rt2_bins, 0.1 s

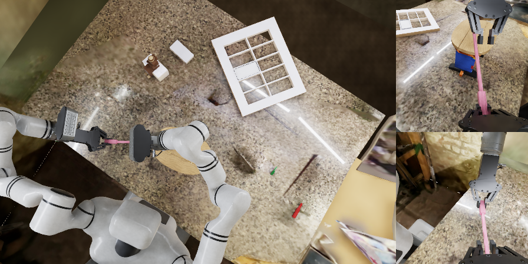R 252 148 229, -28 50 -82, 86 50 1, 19. L 204 266 163, 21 -61 -76, -90 -43 10, 14. Camera 292 -54 1163, 10 5 -99, 48 -88 1

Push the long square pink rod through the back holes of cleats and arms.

0 132 118 129 136 117 130 173 134 133 128 129 126 125 255
